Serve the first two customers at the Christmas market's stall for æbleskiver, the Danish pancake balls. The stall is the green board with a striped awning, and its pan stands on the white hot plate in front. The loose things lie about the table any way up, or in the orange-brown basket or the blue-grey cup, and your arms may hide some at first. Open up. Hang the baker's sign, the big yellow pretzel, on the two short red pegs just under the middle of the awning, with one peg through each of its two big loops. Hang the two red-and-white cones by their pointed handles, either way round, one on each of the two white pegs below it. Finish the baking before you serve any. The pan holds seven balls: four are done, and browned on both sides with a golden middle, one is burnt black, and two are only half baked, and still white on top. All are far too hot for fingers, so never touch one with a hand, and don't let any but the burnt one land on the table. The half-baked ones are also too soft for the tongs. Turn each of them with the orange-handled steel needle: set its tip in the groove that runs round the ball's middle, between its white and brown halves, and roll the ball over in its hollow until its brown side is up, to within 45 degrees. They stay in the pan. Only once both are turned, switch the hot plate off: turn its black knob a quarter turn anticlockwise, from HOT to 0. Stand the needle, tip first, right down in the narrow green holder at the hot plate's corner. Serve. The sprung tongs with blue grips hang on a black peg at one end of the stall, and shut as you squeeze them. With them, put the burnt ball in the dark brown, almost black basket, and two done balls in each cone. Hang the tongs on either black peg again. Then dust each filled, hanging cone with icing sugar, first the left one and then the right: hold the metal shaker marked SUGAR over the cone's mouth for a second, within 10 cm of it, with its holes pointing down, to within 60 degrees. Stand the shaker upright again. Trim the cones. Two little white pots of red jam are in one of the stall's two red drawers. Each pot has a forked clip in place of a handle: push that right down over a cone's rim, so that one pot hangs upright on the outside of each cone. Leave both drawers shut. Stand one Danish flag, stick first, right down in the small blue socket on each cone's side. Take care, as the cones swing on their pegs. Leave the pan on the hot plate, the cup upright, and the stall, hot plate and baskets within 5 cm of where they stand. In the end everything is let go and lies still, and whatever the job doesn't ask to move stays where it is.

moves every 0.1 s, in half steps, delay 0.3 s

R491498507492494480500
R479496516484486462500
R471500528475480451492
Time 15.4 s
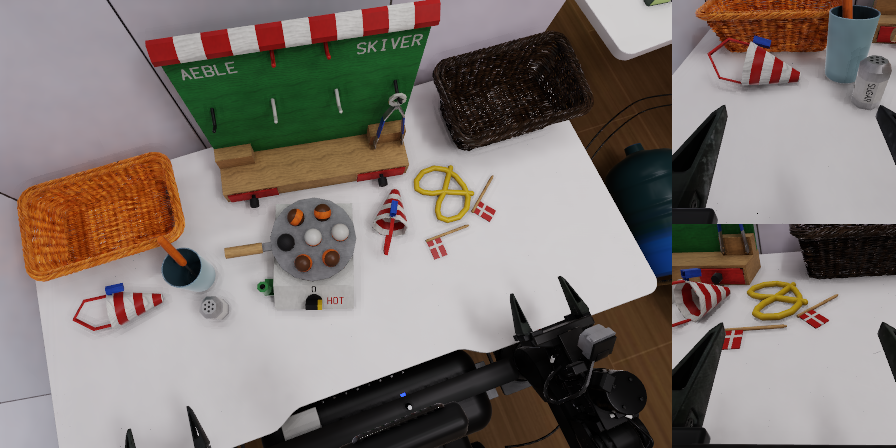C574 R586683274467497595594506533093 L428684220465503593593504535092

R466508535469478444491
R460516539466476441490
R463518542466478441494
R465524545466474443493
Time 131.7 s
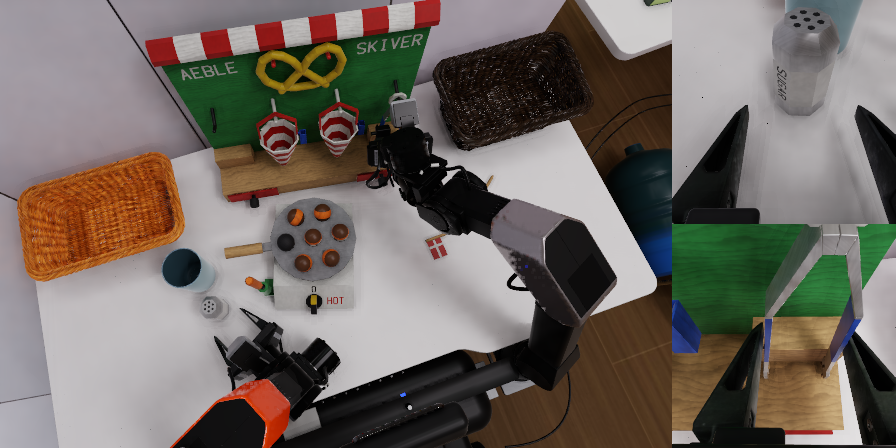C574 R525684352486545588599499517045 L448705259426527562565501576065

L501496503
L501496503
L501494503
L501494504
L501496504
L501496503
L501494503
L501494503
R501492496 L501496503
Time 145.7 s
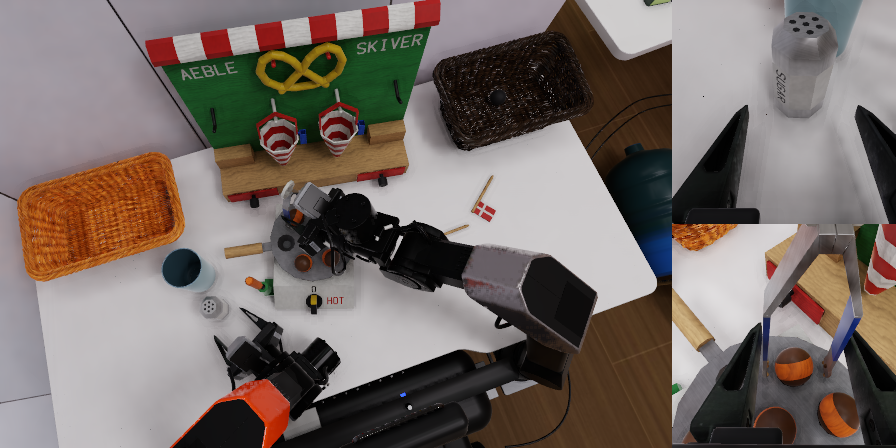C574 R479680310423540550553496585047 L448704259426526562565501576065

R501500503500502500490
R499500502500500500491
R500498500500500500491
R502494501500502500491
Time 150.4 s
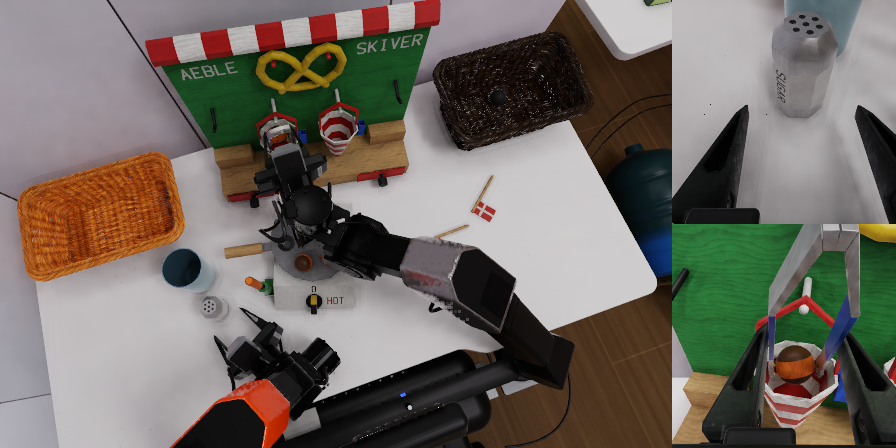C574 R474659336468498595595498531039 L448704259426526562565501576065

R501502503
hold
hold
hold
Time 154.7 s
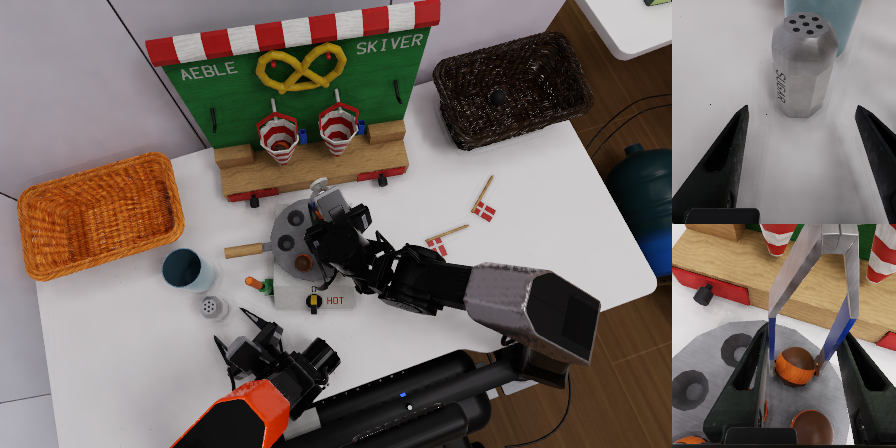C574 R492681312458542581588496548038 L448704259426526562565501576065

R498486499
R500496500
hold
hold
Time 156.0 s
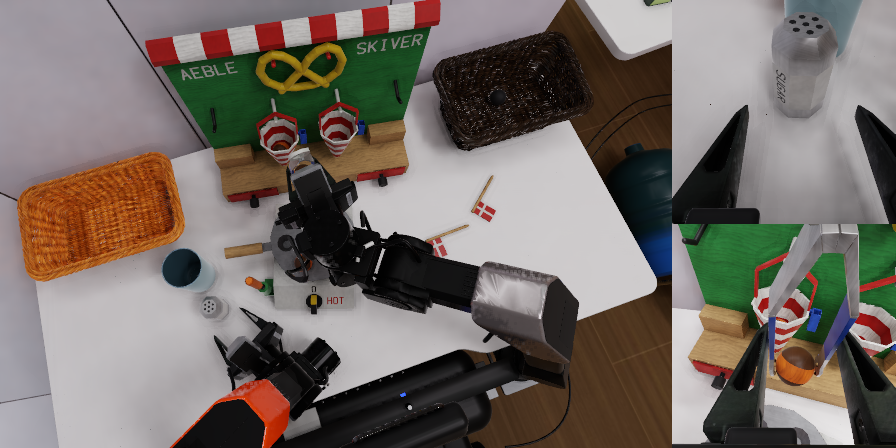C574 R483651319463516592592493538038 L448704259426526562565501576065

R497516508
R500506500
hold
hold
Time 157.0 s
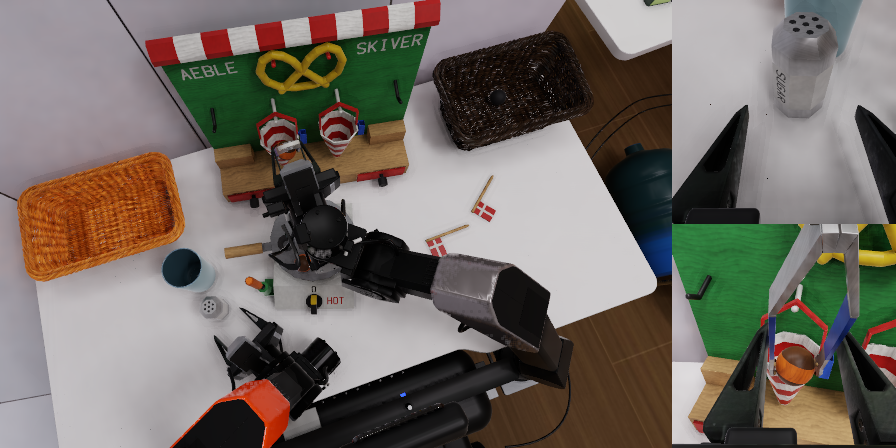C574 R479650325466500594594497534038 L448704259426526562565501576065

R481536529
R487534519
R491534514
R496524511
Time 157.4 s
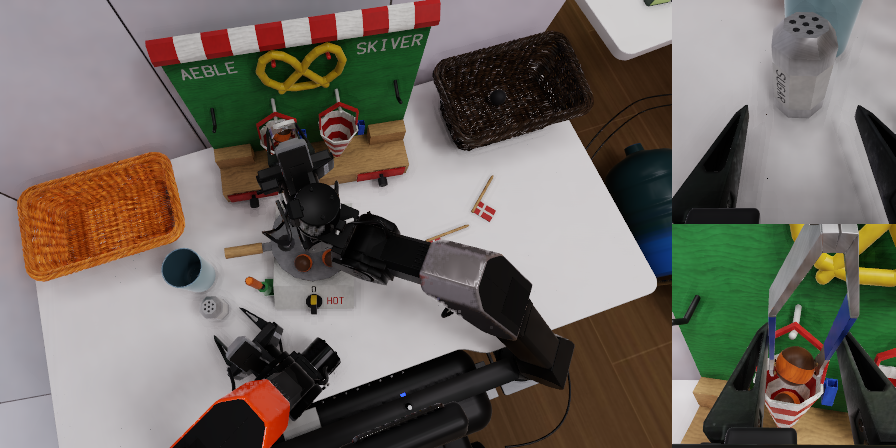C574 R476651334468499595595498532038 L448704259426526562565501576065

R497522509
R497520508
R497522508
R497522508
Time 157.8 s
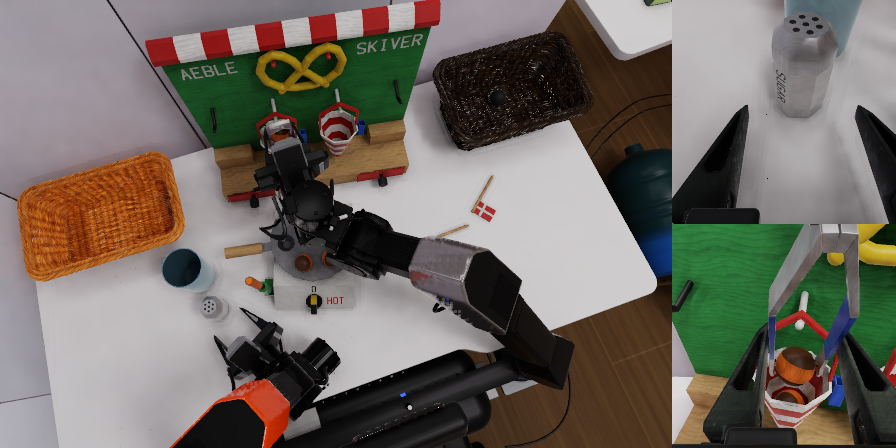C574 R475656336467500595595497533038 L448704259426526562565501576065

R497518508
R496514505501502498514
R499510504500502500506
R497506501
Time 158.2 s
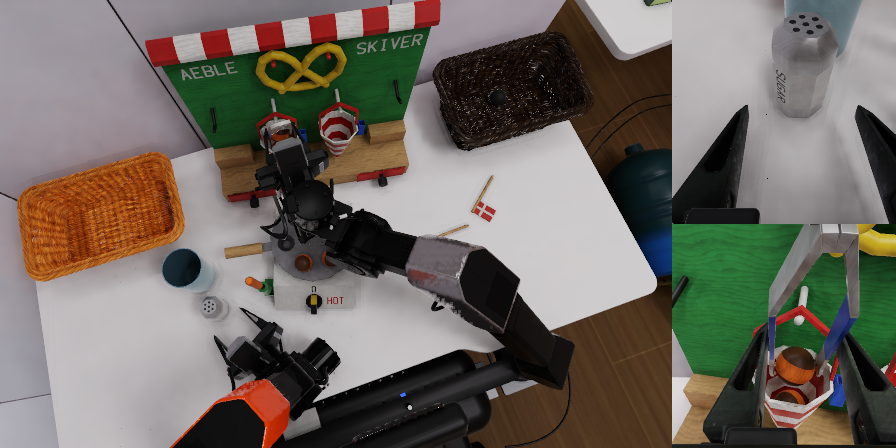C574 R475658337468499595595498532038 L448704259426526562565501576065

R498502499
hold
hold
hold
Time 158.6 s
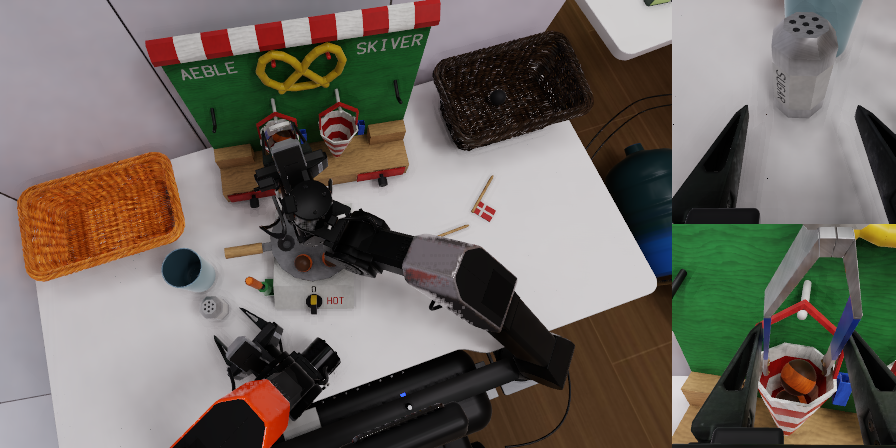C574 R474659337468499595595497532046 L448704259426526562565501576065

hold
R502484494
R505466487
R514456461
R521450435
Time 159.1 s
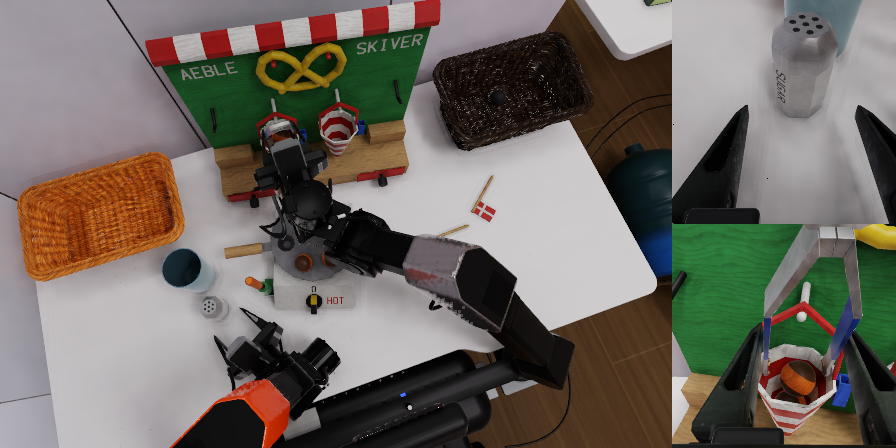C574 R474659337468500595595497532046 L448704259426526562565501576065

R523474406494488498500
R528498395487480495500
R529522385477474487500
R527534380469470485500
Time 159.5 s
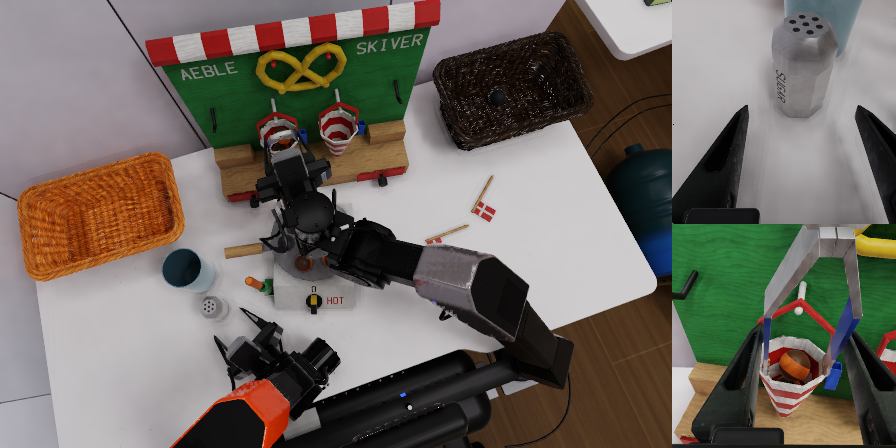C574 R476655329468502595594495533046 L448704259426526562565501576065

R526538377468470484500
R526540377468472482500
R519530401474478484500
R514520426481486489500
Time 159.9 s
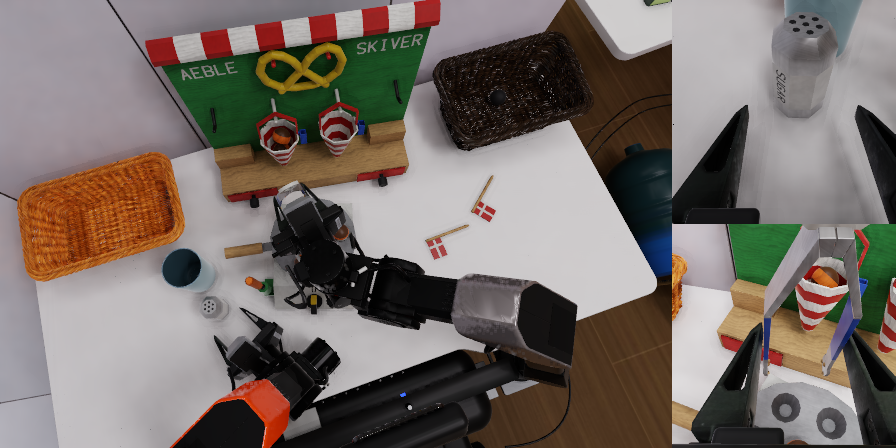C574 R480664307453523585587494550046 L448704259426526562565501576065

R507506464489494496500
R502498488
R501496498
hold
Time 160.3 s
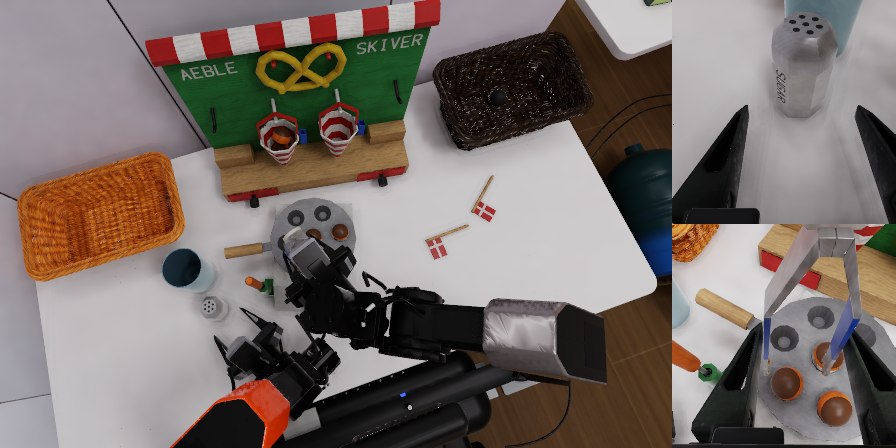C574 R483671289446541573579495561046 L448704259426526562565501576065

hold
R499522496498498499500
R498544493498496499500
R500540494
R501534498
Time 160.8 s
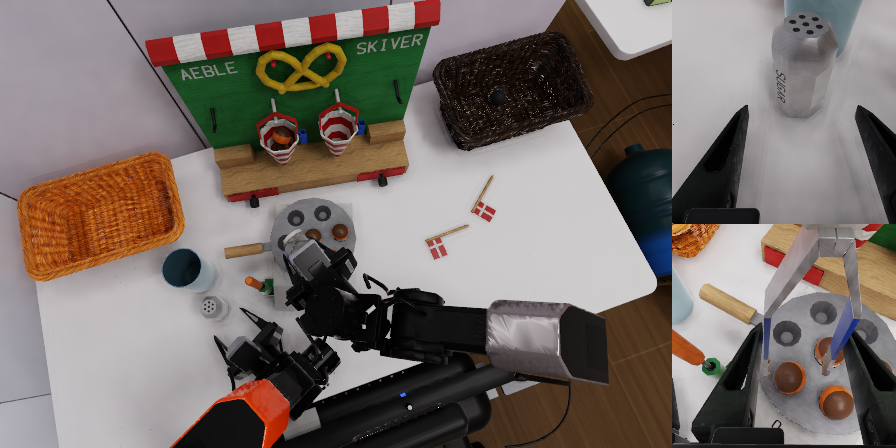C574 R483671288445542572578496562046 L448704259426526562565501576065

R499532502
R501534503
R502532501
R501522503
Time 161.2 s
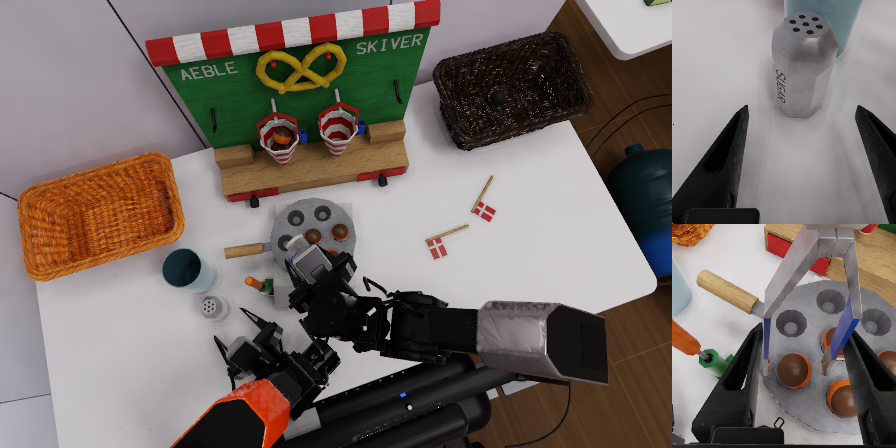C574 R483677287444542571578497563046 L448704259426526562565501576065

R499514502
R499508502
R499506502
R499506502501500498484
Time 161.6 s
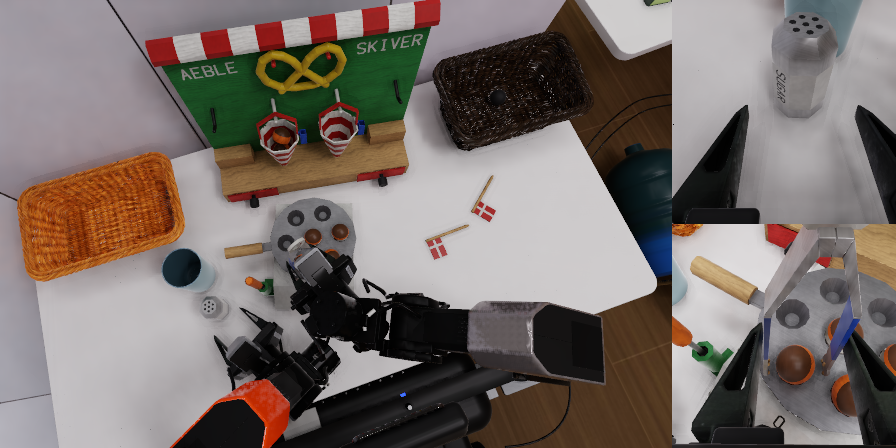C574 R483681287444542571577497563046 L448704259426526562565501576065

R500504500501500496484
R500504500501500498490
R500506500499498497492
R500502500499498497492
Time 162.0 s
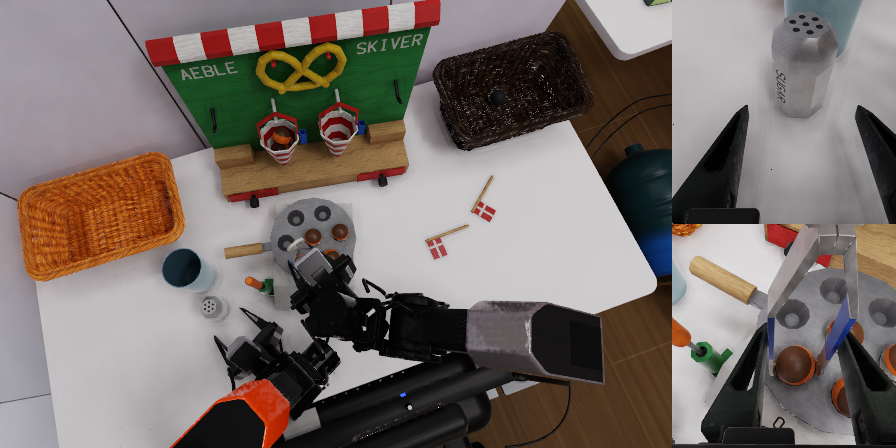C574 R483681287444542571577497563039 L448704259426526562565501576065

R500498500501500498492
R500484500
R500472500
R500478500
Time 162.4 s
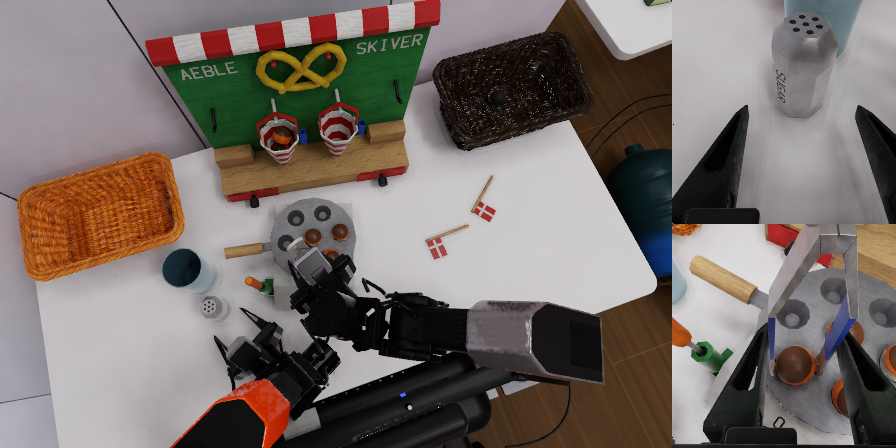C574 R483681287444543571577497563038 L448704259426526562565501576065

R500488500
R500496500
hold
hold
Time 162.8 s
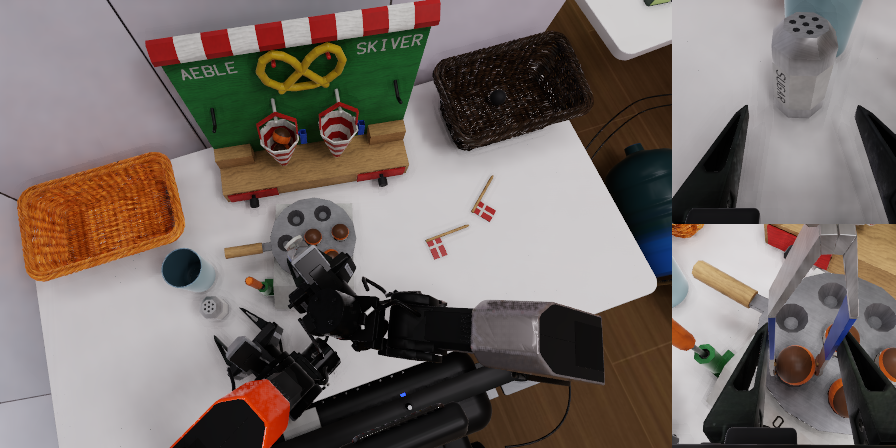C574 R483679287444544571577496563038 L448704259426526562565501576065

R505464517503504499490
R510430531504508499490
R524412568514522503490
R539414597519532501490
R550428608522536499490
R553434606525538501490
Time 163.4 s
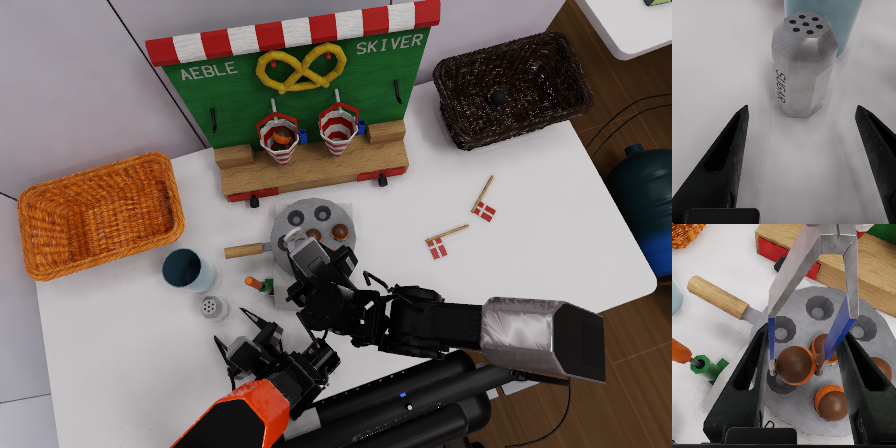C574 R484674289447544572578494562038 L448704259426526562565501576065

R553450611528536510490
R551460617532534522490
R546480596524526522490
R537490569517518519490
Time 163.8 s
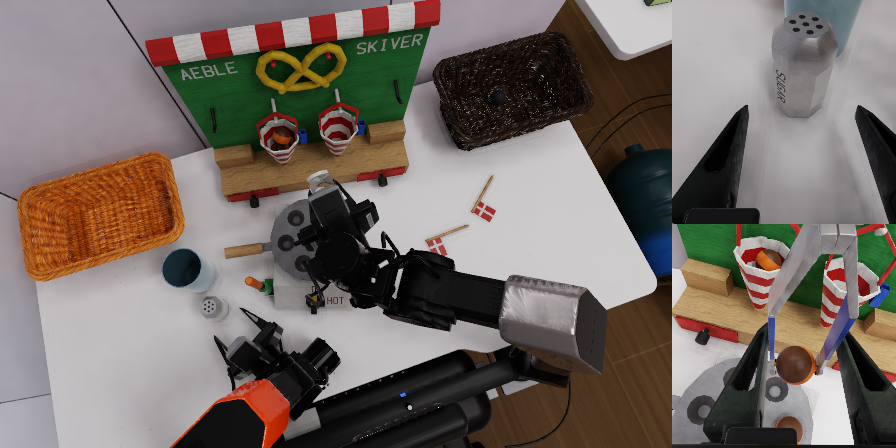C574 R495655313469527591592487536038 L448704259426526562565501576065

R517496534507508509490
R505504510
R498504499
hold
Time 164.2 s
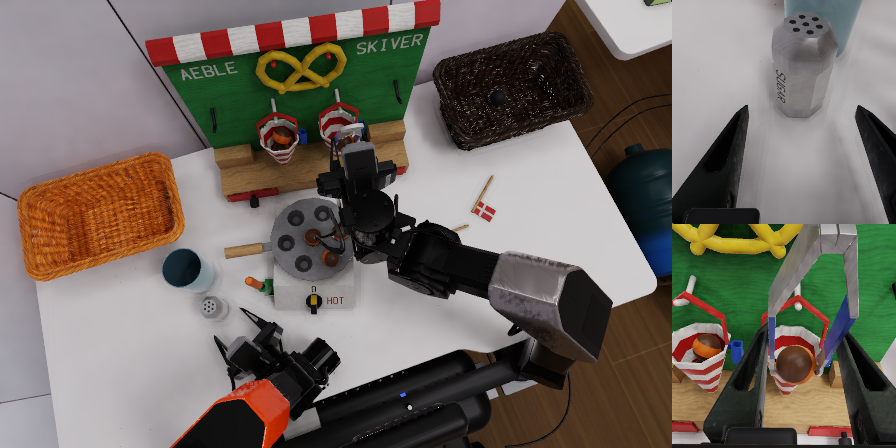C574 R503650330482509598598496518038 L448704259426526562565501576065

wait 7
R494508521
R491512543
R490522556498502499490
R491526554
R490522533
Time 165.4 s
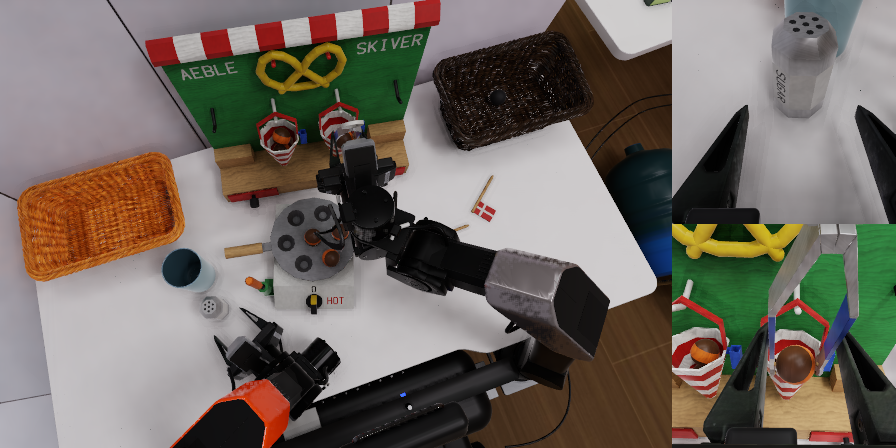C574 R502650332482508598598497518038 L448704259426526562565501576065

R494526521
R496528516
R499528515
R500528511
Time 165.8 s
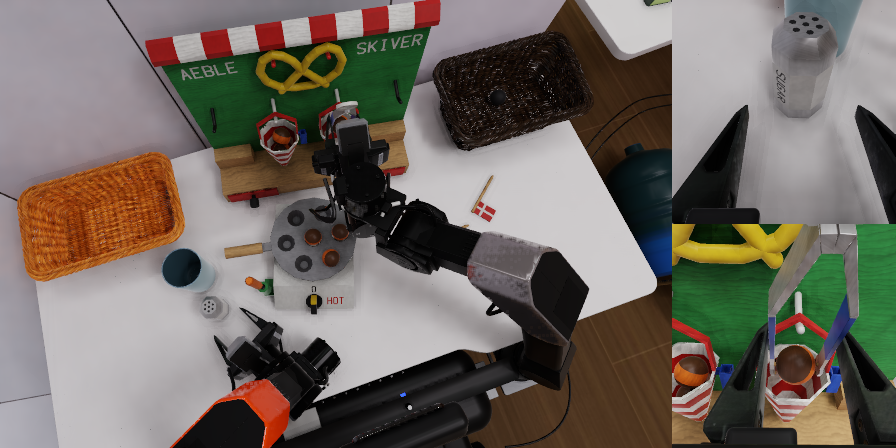C574 R501654340483509598598497517038 L448704259426526562565501576065

R501522509
R502518507
R502516507
R502516507
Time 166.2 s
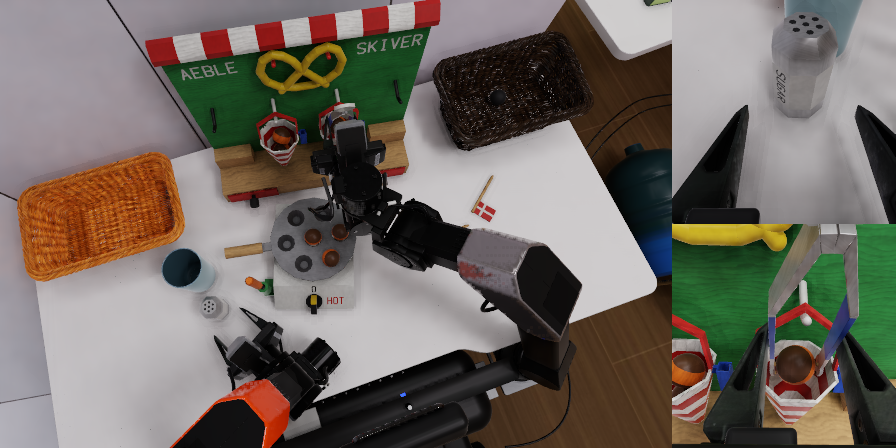C574 R500658342483509598598497517038 L448704259426526562565501576065

R501516509
R502512507
R502508505498502499514
R501504503498500499506
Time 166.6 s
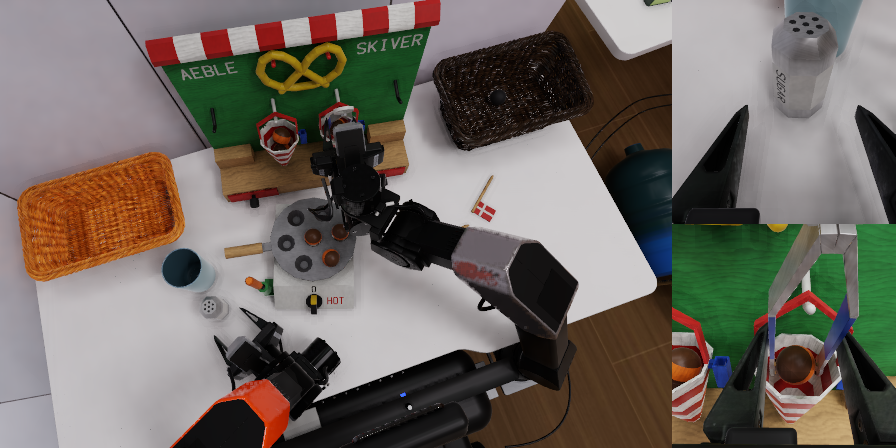C574 R500661343483509598598497518038 L448704259426526562565501576065

R501498503
R504496501
R504496501
R503498503
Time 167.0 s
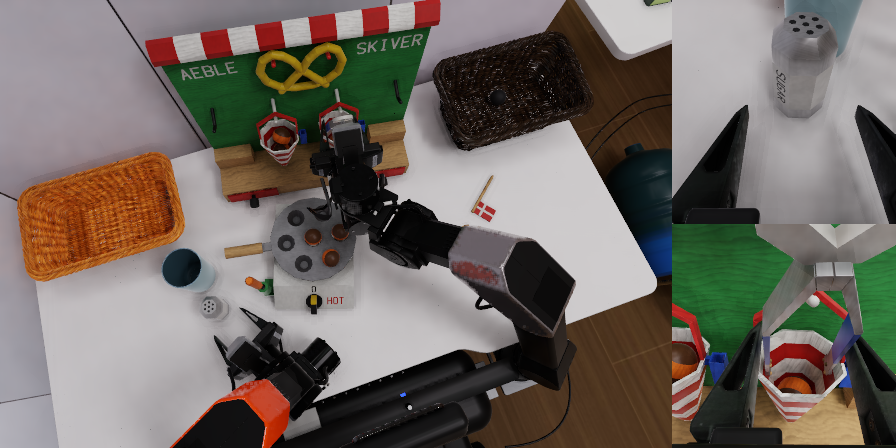C574 R500663343483510598598496518046 L448704259426526562565501576065

hold
hold
hold
hold
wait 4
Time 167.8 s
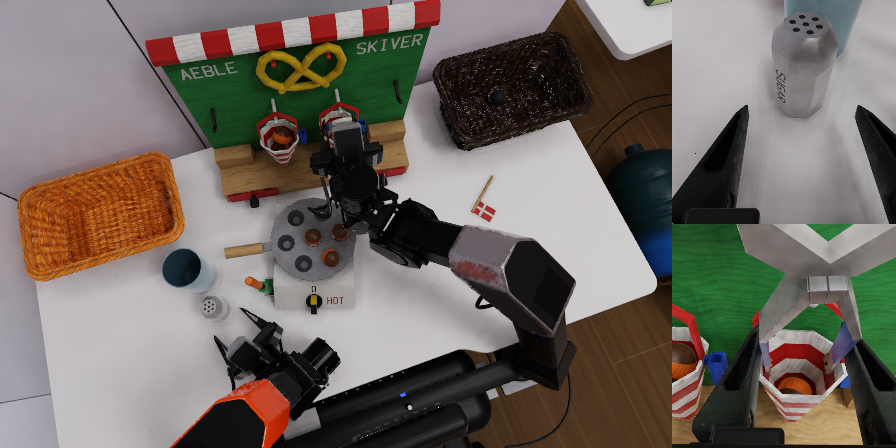C574 R500663343483510598598496518046 L448704259426526562565501576065

R502482494
R502464490
R504448476
R507440464
R508456437
R510472419499496502500
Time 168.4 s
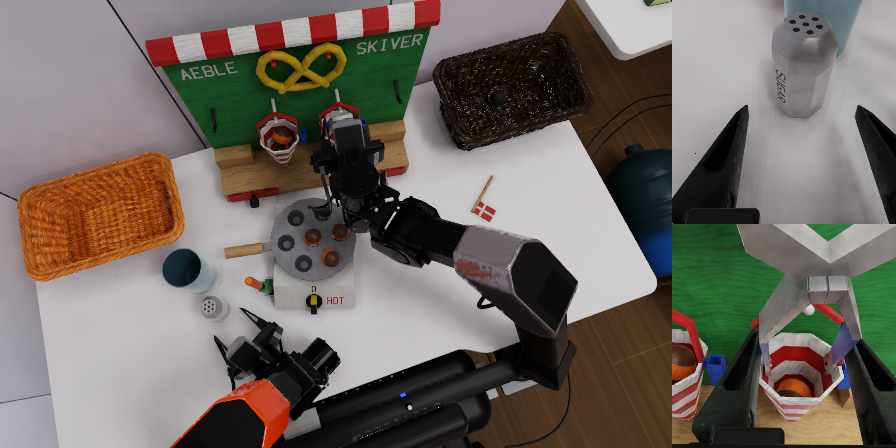C574 R501660343483512598598495517046 L448704259426526562565501576065

R502504396488484498500
R497526386481476495500
R494534383479474492500
R491538384477474492500
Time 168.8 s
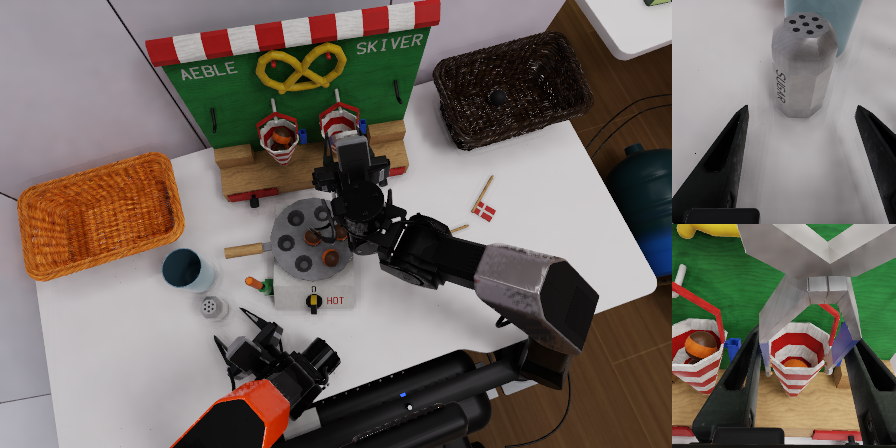C574 R501655333482512598598496518046 L448704259426526562565501576065

R489540383476474491500
R489540385476476491500
R489530409481482493500
R489522430488486493500
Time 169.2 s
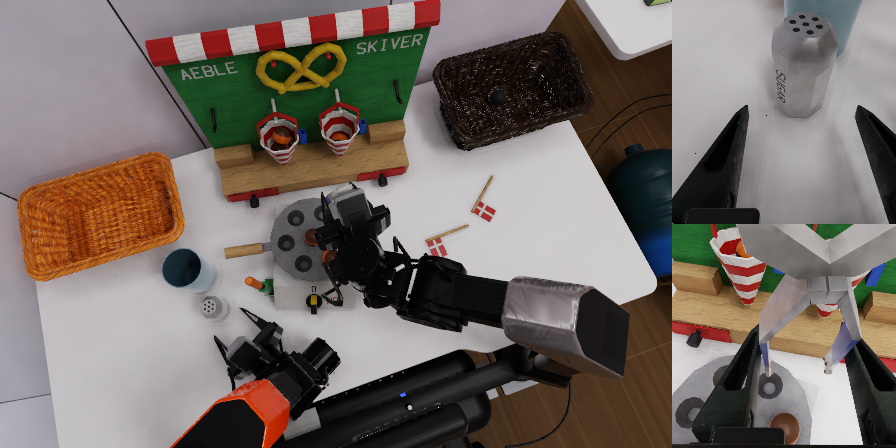C574 R499664308466530589593496537046 L448704259426526562565501576065

R494510464495492496500
R498502489
hold
hold
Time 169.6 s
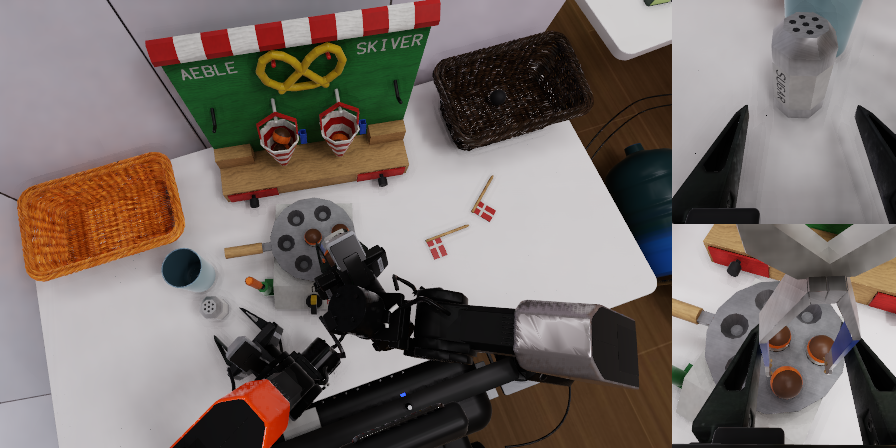C574 R497670292458542580588497547046 L448704259426526562565501576065

R495520502488502498500
R492542505476506496500
R493548508485506495500
R496552505496502492500
R498534499
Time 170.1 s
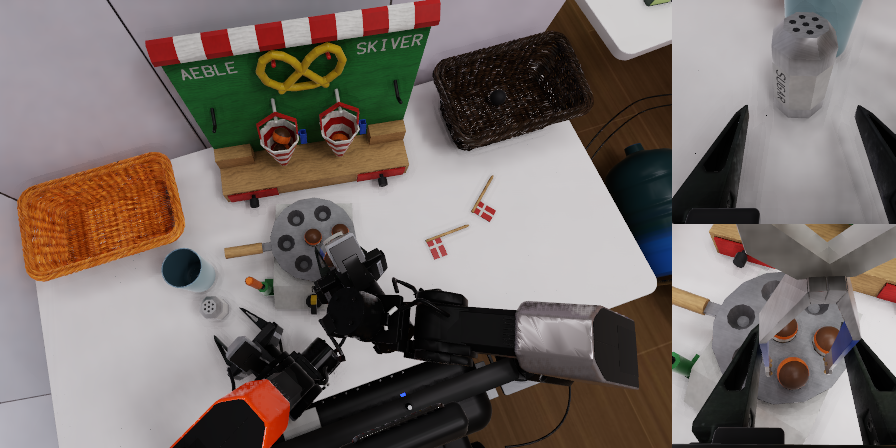C574 R496671290457545578588499548046 L448704259426526562565501576065

R501524498
R500520500
R500518500
R500514500
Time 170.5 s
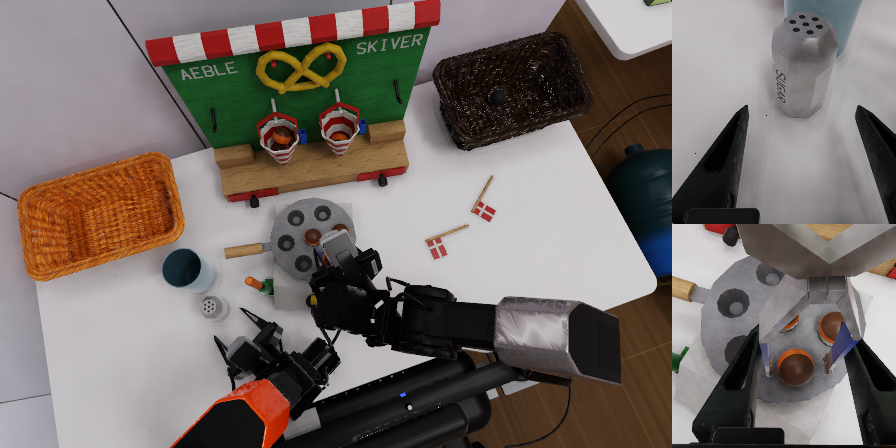C574 R495679291461551576589499546046 L448704259426526562565501576065

R500508500
R500506500
R500504500500500500484
R500502500500500500484
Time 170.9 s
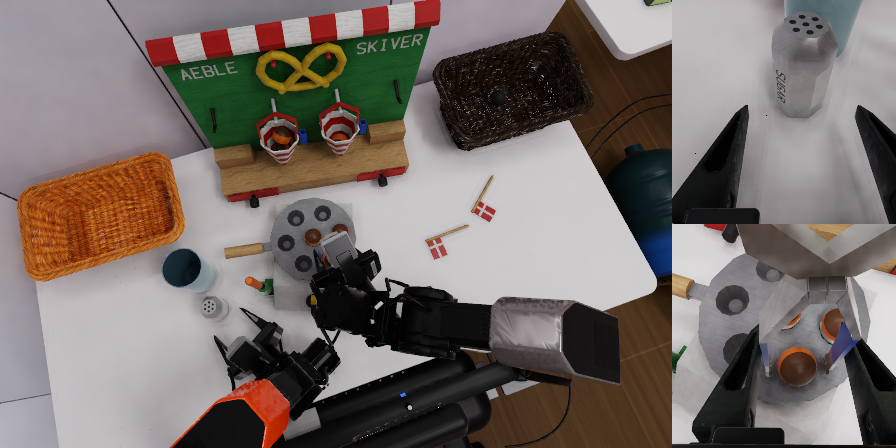C574 R495681291460551576589500546046 L448704259426526562565501576065

R500502500500500500490
R500502500501500498492
R500500500501500498492
R500496500499500497492
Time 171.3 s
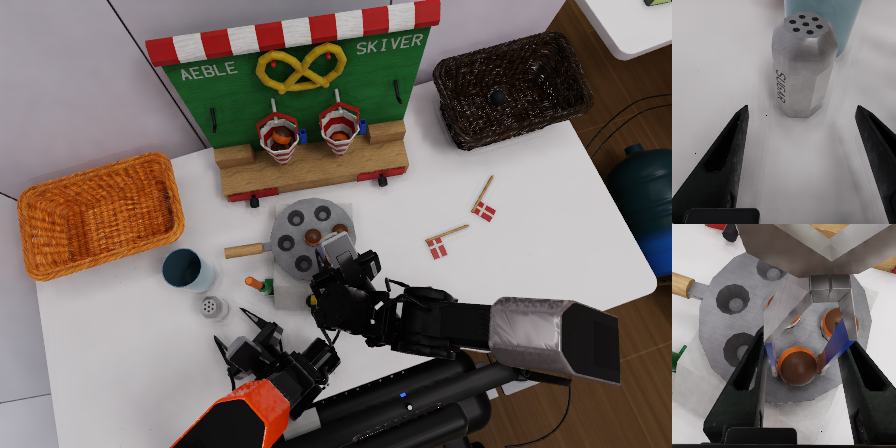C574 R495681291460551576589500546038 L448704259426526562565501576065

R500482500
R500470500
R497478501
R498492499
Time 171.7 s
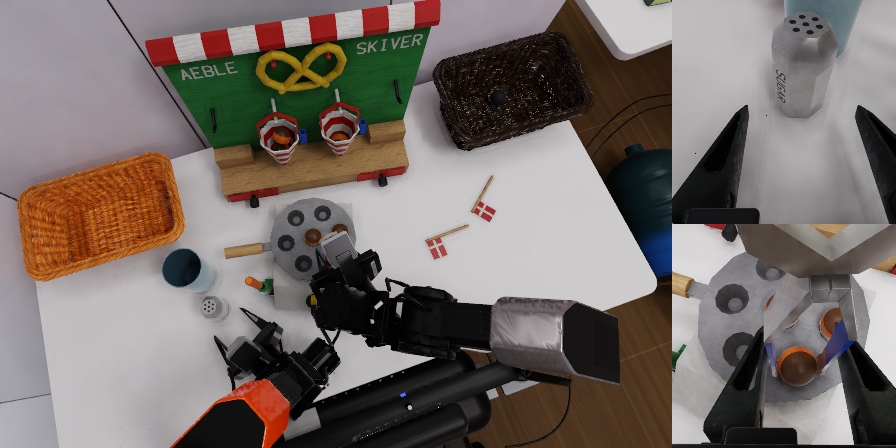C574 R496680291461552576589499546038 L448704259426526562565501576065

hold
hold
hold
R502468511503502503490
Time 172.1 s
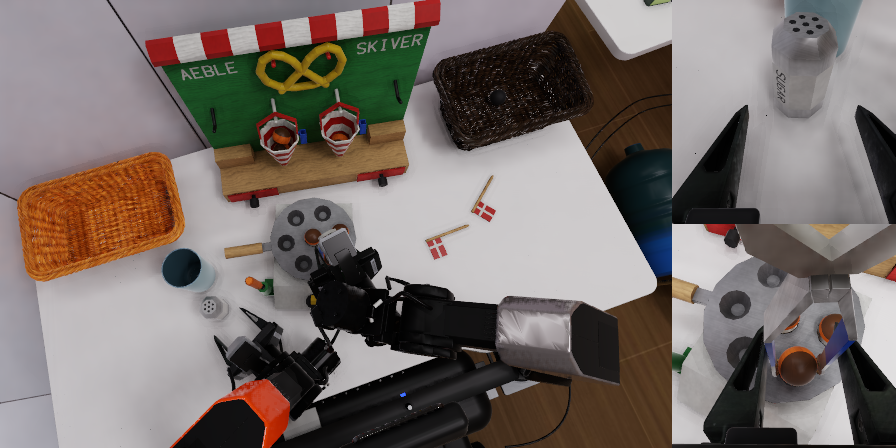C574 R495678291461552576589499546038 L448704259426526562565501576065

R503436520507502505490
R509418557521510512490
R517418587530518517490
R524434604530524517490
R526442605531524515490
R523450606529526513490
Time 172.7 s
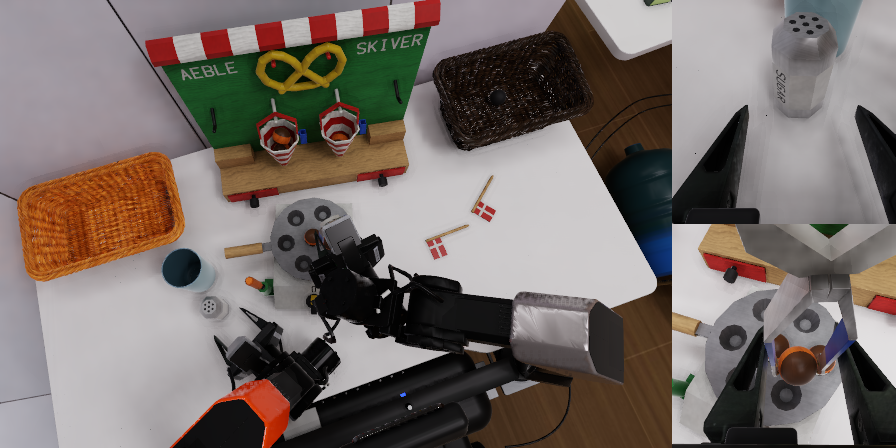C574 R496666298462543582590499543038 L448704259426526562565501576065

R522458608530526511490
R515474588524522504490
R510488567516518502490
R500500536506508500490
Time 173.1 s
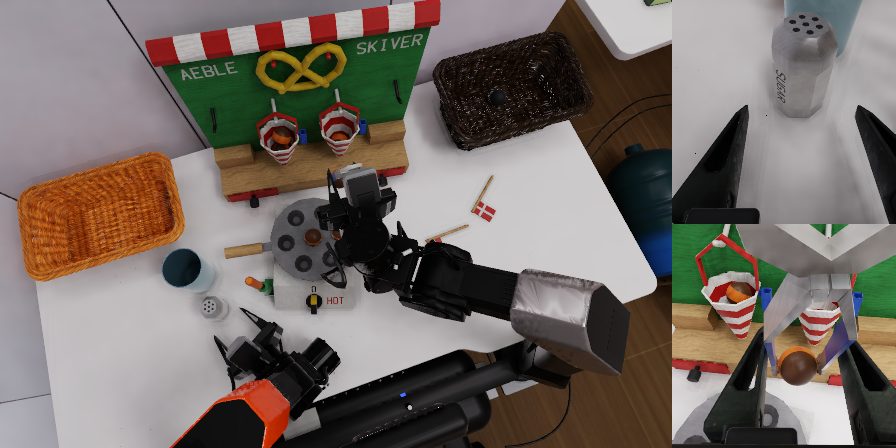C574 R501653319474519594596502527038 L448704259426526562565501576065

R495504513
R497504503
hold
hold
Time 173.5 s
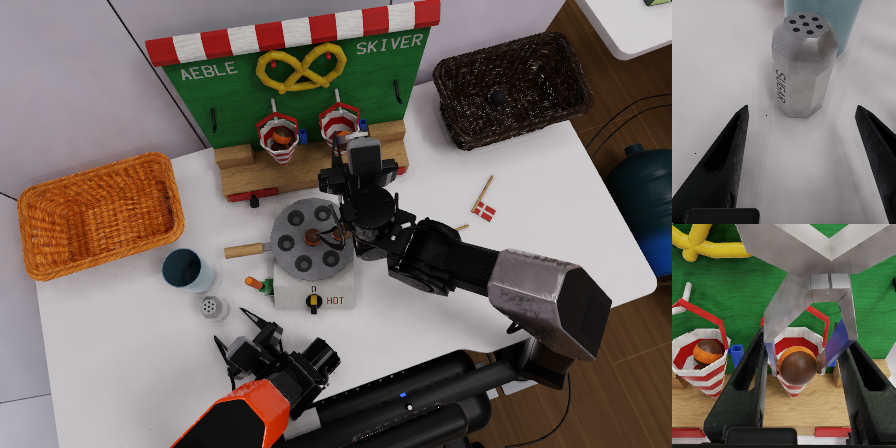C574 R503650331483510598599502517038 L448704259426526562565501576065

R496504524502502501490
R493510549
R492520557500504500490
R490530550
R488524532
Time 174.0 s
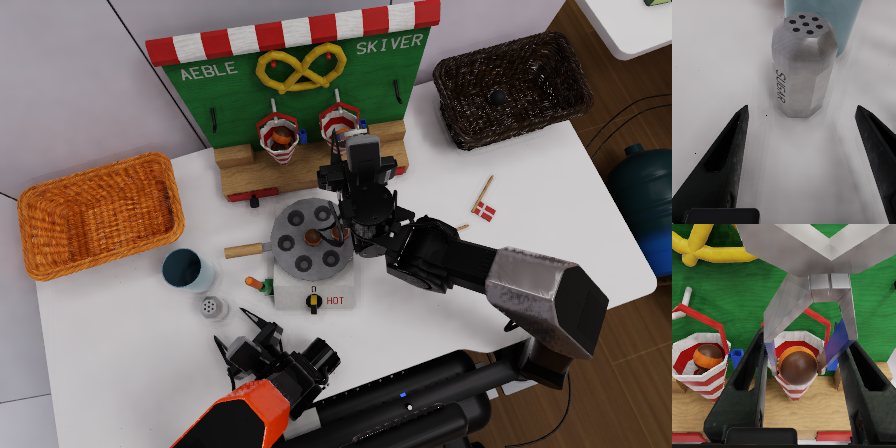C574 R503650332483509598599502517038 L448704259426526562565501576065

R492526521
R495526515
R498522512
R497520508
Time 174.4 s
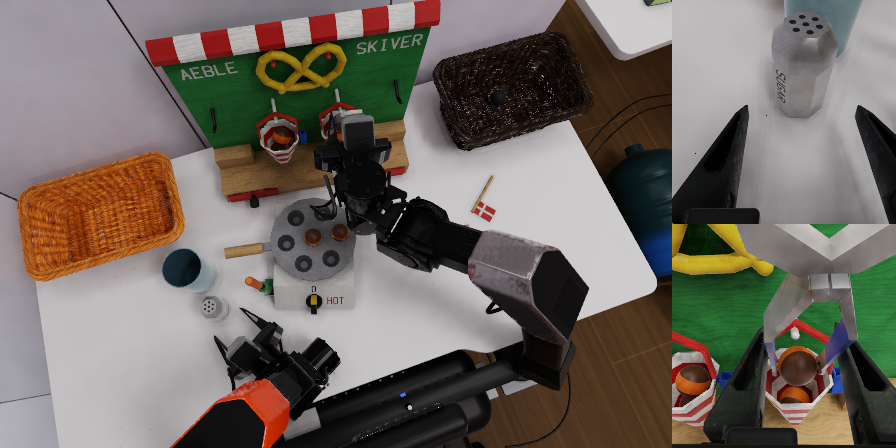C574 R502653341485509598599502515038 L448704259426526562565501576065

R497518508
R497518508
R499518508
R500516506
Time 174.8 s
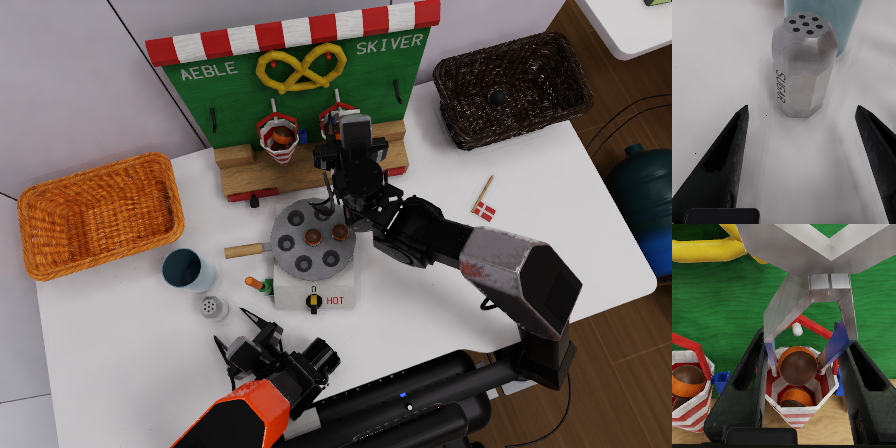C574 R501656343485509598599503515038 L448704259426526562565501576065

R499510504500502500514
R499506502500502500506
R500502500
R500498500
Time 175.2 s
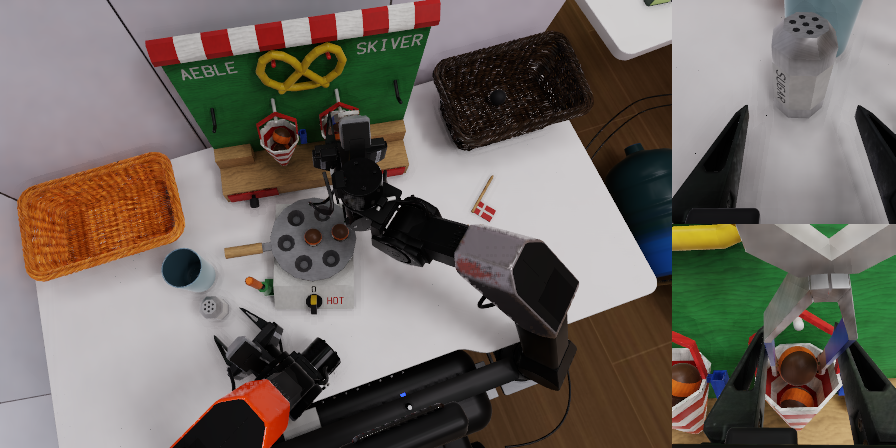C574 R501659344485509598599503515040 L448704259426526562565501576065

hold
hold
hold
hold
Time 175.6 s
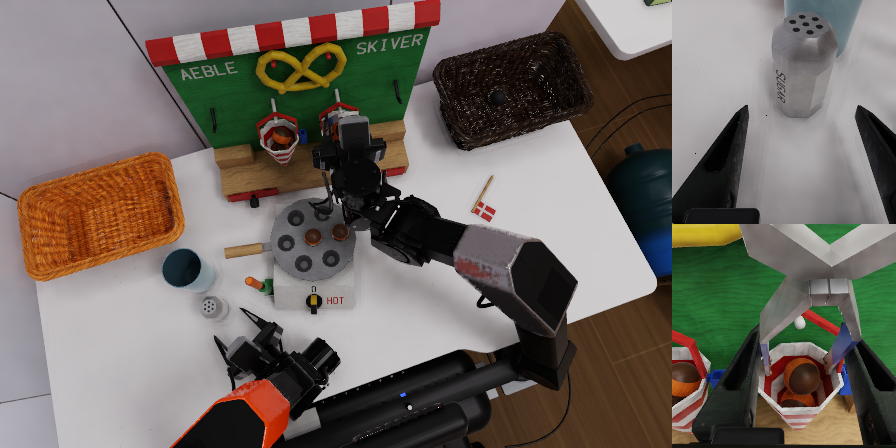C574 R501659344485509598599503515046 L448704259426526562565501576065

R501484492
R504466484
R508458460
R511450436
R520482433486490493500
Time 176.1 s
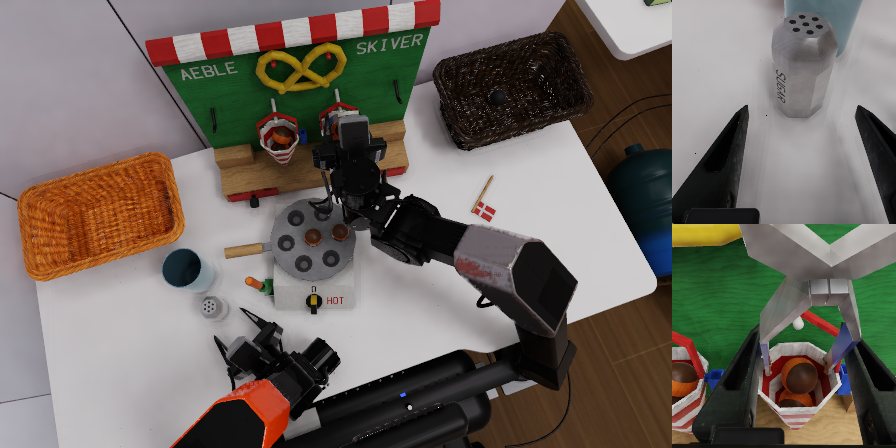C574 R501659344486510598599501514046 L448704259426526562565501576065

R532516446471484481500
R565548485460488477500
R587566517454494479500
R603574540454498485500
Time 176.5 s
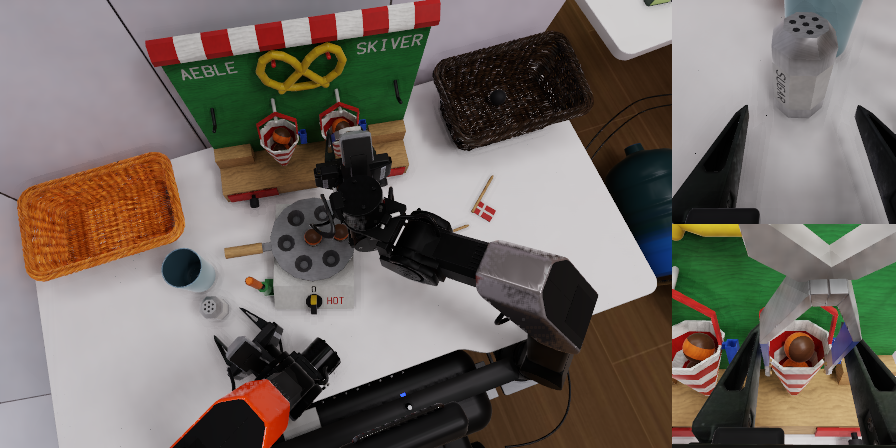C574 R503656333483518597598497518046 L448704259426526562565501576065

R599574538455498494500
R579558529465496502500
R560544522475492506500
R531520509488494504500
